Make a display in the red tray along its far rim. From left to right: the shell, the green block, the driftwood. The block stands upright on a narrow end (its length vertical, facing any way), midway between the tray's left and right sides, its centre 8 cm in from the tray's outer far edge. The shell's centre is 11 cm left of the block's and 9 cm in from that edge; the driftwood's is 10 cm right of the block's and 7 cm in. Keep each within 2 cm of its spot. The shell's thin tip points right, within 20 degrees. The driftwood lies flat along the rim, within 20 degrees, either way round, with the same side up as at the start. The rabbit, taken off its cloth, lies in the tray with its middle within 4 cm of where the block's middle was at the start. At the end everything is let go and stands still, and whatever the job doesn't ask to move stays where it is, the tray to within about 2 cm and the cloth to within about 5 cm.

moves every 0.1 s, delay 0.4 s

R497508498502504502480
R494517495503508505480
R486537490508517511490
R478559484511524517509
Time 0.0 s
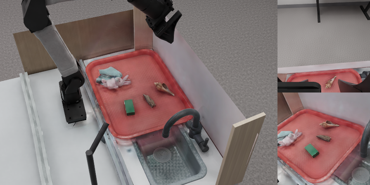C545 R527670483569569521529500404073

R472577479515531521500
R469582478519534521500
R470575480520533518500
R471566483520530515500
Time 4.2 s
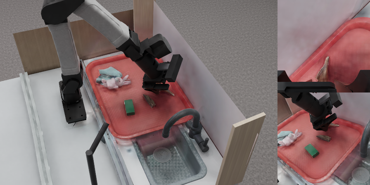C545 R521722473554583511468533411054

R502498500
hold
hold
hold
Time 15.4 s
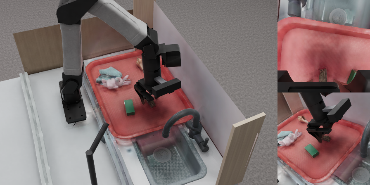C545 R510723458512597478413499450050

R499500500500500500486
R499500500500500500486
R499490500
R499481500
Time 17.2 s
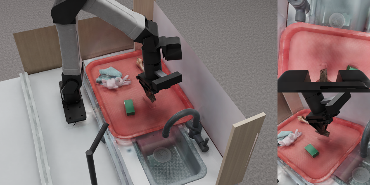C545 R510716458513597479413501451015

R509500498502503496490
R518499497504505492490
R534501494508508485490
R546503494510511479490
R535513496510510484490
R515525501509507492490
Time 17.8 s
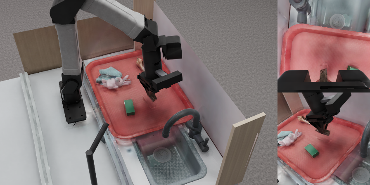C545 R512715457515597480412503452015

R496536504507504501490
R487540505505502506490
R486532504503502507490
R487524502502501506490
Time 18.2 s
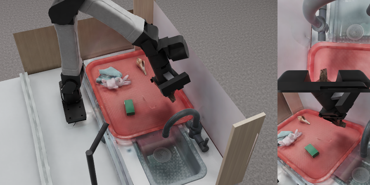C545 R528713454539590483413531461015

R488520502501501505490
R488520502501501505490
R488520502501501505490
R489519502501501505490
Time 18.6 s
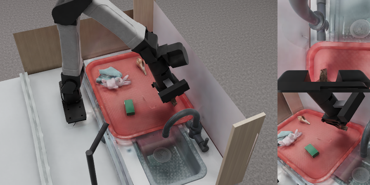C545 R529718455540590486413533464015

R490516501501501505490
R494509501501500503490
R498504501
hold
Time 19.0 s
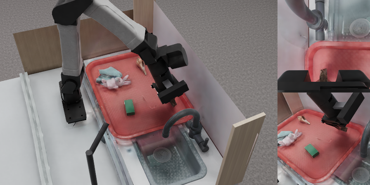C545 R528719455539591486412533465015

hold
hold
hold
hold
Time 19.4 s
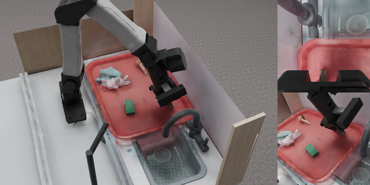C545 R526722455536592487411530465015

R500500499500500500520
R500500499500500500520
R500500499500500500519
hold
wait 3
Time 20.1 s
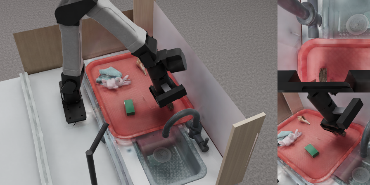C545 R526723455536592487411530465035

hold
R504494501500500500510
R508489501500500500510
R507475502500500500519
R510460503499500498512
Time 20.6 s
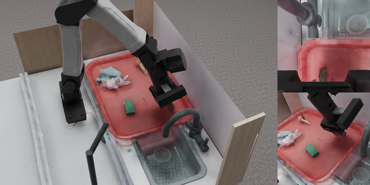C545 R526723455536592487411530465034

R496458499503501501508
R482458495507502504500
R462463488513504510500
R451468483516505513500
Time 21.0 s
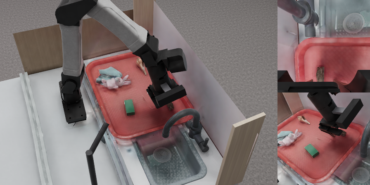C545 R524722455531594488409525466055

R452472484517504512500
R457476487517503510500
R472479491514501505500
R482482493510500501500
